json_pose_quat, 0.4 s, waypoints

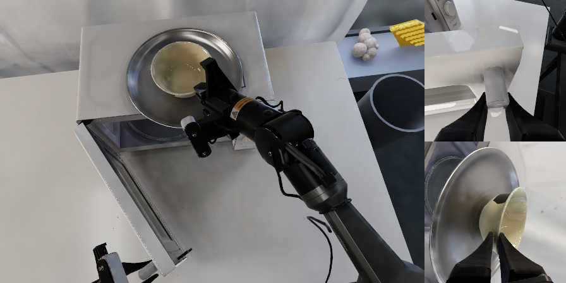R 470 -38 312, 70 46 -54, 49 25 84, 6. L 149 101 194, 27 -70 -67, -93 -36 0, 21. Camera 197 -30 781, 34 -4 -94, -11 -99 0
{"right": {"position": [0.470, -0.038, 0.312], "rotation": [0.214, 0.442, 0.760, 0.427], "gripper": 0.006}, "left": {"position": [0.149, 0.101, 0.194], "rotation": [0.232, 0.754, -0.514, 0.336], "gripper": 0.021}}

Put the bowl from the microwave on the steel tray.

{"right": {"position": [0.470, -0.038, 0.311], "rotation": [0.211, 0.444, 0.760, 0.425], "gripper": 0.030}, "left": {"rotation": [0.232, 0.754, -0.514, 0.337], "gripper": 0.000}}
